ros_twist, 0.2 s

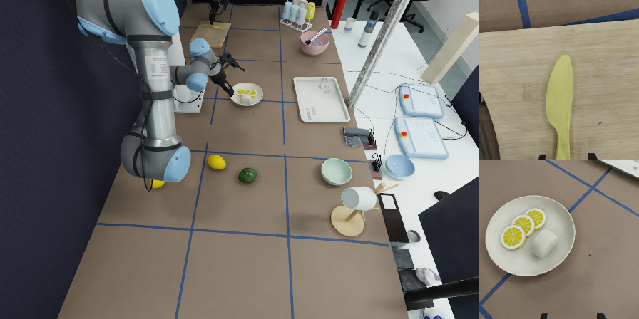R 298 -152 182, 32 26 -91, 63 -77 0, 48. L 83 790 58, -24 5 -97, -21 -98 0, 43. Camera 418 -1120 1000, -4 56 -82, 100 7 0

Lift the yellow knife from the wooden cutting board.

right_twist: {linear: {x: 0.000, y: 0.000, z: 0.000}, angular: {x: 0.00, y: 0.00, z: 0.00}}
right_gripper: {position: 0.048}
left_twist: {linear: {x: 0.022, y: 0.002, z: -0.042}, angular: {x: 0.00, y: -0.07, z: 0.00}}
left_gripper: {position: 0.042}
